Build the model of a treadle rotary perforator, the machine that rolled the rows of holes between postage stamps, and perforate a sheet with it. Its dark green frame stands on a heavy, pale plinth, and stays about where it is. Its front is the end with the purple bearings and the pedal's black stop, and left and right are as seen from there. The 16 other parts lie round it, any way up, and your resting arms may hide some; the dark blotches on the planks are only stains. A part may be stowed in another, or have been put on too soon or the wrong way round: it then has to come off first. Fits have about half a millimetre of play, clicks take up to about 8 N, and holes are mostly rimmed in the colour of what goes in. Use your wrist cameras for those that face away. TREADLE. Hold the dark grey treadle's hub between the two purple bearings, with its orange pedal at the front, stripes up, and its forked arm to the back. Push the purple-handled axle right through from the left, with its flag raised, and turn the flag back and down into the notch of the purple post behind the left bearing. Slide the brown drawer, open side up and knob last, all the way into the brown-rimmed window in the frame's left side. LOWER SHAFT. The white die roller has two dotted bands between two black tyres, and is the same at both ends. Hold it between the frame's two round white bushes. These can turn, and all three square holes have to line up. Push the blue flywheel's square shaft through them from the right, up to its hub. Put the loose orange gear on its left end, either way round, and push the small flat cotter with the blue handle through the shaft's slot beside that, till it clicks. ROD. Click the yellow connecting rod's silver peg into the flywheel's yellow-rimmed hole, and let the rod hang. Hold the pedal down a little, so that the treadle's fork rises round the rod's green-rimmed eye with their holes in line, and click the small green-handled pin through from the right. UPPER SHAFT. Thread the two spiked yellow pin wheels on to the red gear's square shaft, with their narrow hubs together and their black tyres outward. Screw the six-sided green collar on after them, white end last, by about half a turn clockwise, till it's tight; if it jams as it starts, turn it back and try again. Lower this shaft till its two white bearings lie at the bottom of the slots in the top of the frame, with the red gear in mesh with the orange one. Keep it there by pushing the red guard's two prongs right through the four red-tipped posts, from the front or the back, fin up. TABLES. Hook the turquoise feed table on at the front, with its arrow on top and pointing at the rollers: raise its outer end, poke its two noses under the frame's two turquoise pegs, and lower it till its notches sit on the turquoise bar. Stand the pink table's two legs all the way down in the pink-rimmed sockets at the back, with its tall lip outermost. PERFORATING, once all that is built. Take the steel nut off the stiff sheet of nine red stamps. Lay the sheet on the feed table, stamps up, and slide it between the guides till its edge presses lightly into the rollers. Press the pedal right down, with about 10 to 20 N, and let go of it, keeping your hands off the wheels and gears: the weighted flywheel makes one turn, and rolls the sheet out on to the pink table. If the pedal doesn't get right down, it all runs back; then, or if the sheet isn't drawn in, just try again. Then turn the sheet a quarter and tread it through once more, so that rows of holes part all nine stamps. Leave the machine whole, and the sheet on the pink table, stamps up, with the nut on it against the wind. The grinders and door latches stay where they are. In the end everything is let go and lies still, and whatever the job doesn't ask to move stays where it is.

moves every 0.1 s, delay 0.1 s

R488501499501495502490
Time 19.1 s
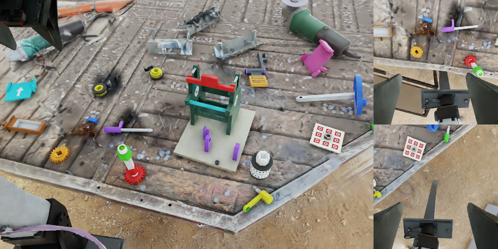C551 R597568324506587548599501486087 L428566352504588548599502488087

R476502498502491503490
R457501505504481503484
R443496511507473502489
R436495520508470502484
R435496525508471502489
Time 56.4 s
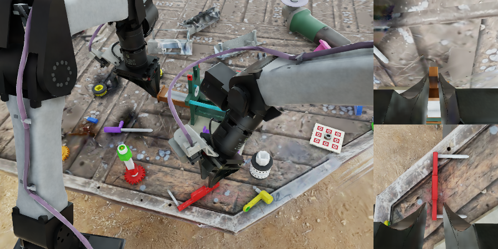C551 R501632311442571461446503584021 L466628379491600500536503593012

L500500500500500500490
L500500500
L502500500
L503500501
L497504496498501498490
L491509492495501498490
L491509494495501496490
L491509496496502493490
L492507498497502493490
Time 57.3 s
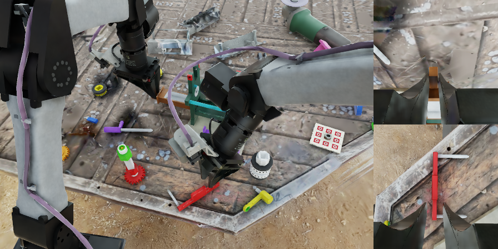C551 R501633311442571461446503584021 L466629378491600499536504593012

L493506497496502493490
L500499498498502495490
L506494500500501496490
L505495501500501496490
L504495503501501497490
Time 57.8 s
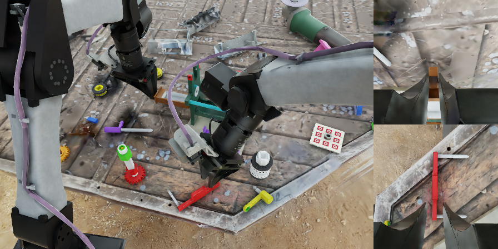C551 R501633311442571461446503584021 L465629379495600498537504593012

L503496502501501497490
L502496502
L502497502
L502497502
L502497501
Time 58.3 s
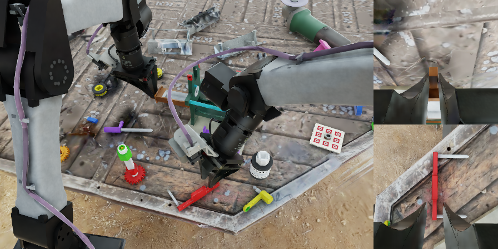C551 R501633311442571461446503584021 L465629379496600498537503593012

L501497501
L501498501
L500498501
L500498501
L499498501
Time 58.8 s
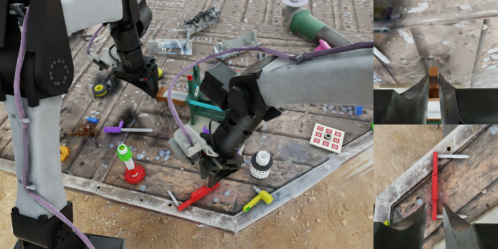C551 R501633311442571461446503584021 L466628379498600498538503593012

L499498501
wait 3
L498499500500499502490
L498498500500499503490
L498498501501499506490
L497499499501499508490
L496501499501498508490
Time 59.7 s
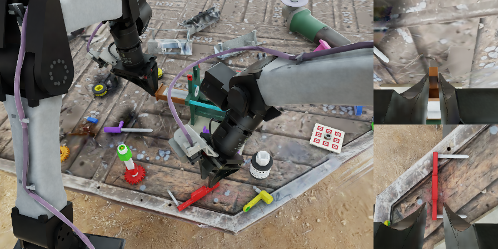C551 R501633311442571461446503584021 L465627379496600499538502593012

L498502499500498507490
L499502499500498505490
L499502500500498504490
L499504498500498503490
L500504498500499503490
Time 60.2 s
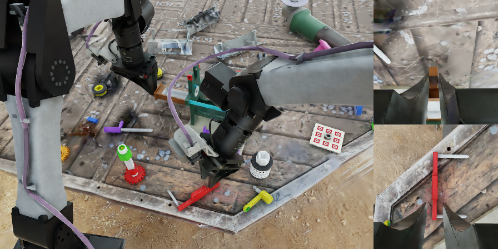C551 R501633311442571461446503584021 L465626380492600500537503593012

L500504498
L499504498
L499504498
L499503498
L499503497
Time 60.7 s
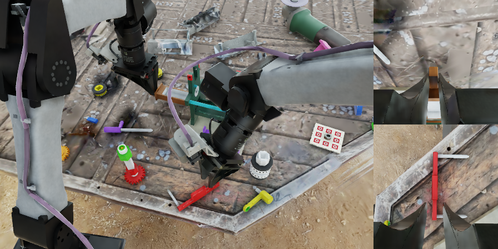C551 R501633311442571461446503584021 L465626380490599501536503593012

L499503497
L500503497
L500503498
L500502499
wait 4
L501501499
hold
L501501498
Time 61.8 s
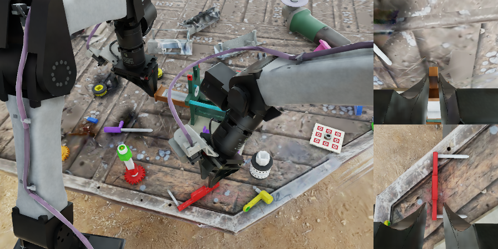C551 R501633311442572461446503584021 L465627379489599500536504593012

L502501499499500499490
L502500499
L503500500
L503500501
L503500501
L504500500
L504500500
L504500500
L503500500
L503500500
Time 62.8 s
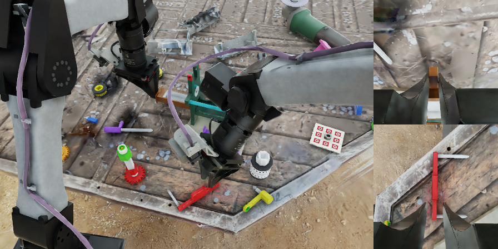C551 R501633311442572461446503584021 L465628378489599499537505593012

L503499500
L503499500
L503500500
L504500500
L504500500
L505500499
L506499498
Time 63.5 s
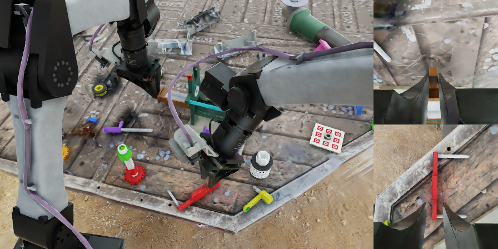C551 R501633311442572461446503584021 L467628378490600499537504593012

L508499498
L511499497
L511499497500500499490
L514499496
L516499495
L517499495
L518499494
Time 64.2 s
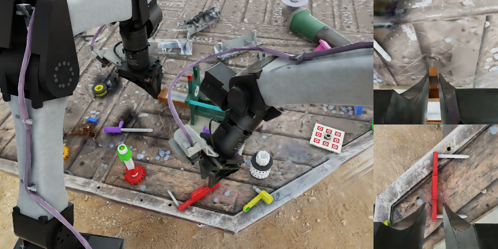C551 R501633311442572461446503584021 L467628377488599499537505593012

L521499493
L522499493499500497490
L500500500500500500490
L500500500500500500490
hold
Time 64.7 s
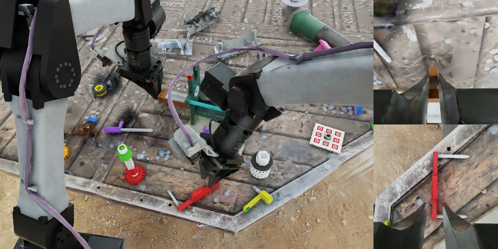C551 R501633311442572461446503584021 L467628377485599501536505593011

hold
L502498498500501496490
L503495496500502493490
L503493493499502491490
L503490494500503492490
L506487494501503494490
L509486494502504496490
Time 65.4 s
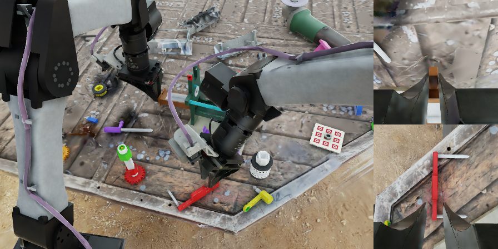C551 R501633311442572461446503584021 L467630377490599498535505594012

L512486493502504496490
L514485492502504496490
L515486492502504496490
L517486491502504496490
L520486490502504496490
L522486489501504495490
L523487487500504495490
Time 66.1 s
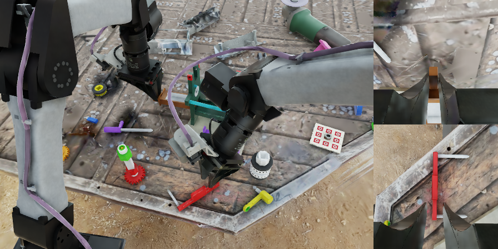C551 R501633311442572461446503584021 L467629377489599499535505594012

L500500500500500500490
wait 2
L502499499
L504497499500501498490
L506496499499503497490
L509494499499504495490
L511492500499504494490
L513492499499503494490
L515492499500502494490
L515492499500502494490
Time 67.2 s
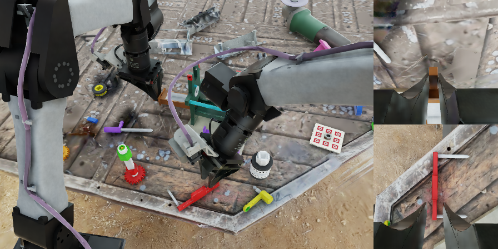C551 R501633311442572461446503584021 L467629377488599499535505593011

L514492498500502494490
L514492498500502494490
L515492498499502494490
L515492498499502494490
L514492499500502494490
L514492499500502494490
L514493498500502494490
L513492499499503492490
L512491500499504490490
L515491499499504490490
L518491498499504490490
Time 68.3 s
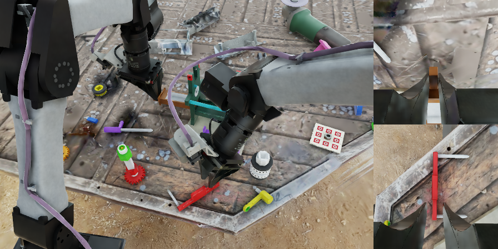C551 R501633311442572461446503584021 L467629377488599499535505593011

L521491497499504491490
L523491496499504491490
L523492496499503491490
L522492495499503491490
L522492495499503491490
L522492495499503491490
L522492495499503491490
L522492495499503491490
L522492495499503491490
L522492495499503491490
L525490495498503490490
L528489494498504488490
L529488494498504487490
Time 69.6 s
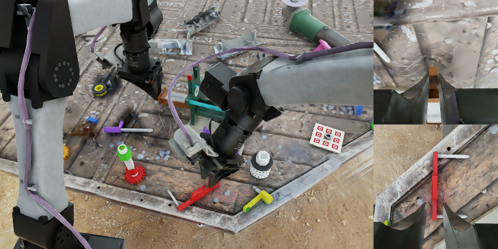C551 R501633311442572461446503584021 L467629377489599499536505593011

L530486494499504487490
L530483494500504487490
L531480494500504487490
L532478494501504486490
L532475494502504486490
L533474493502504486490
L533477493501504486490
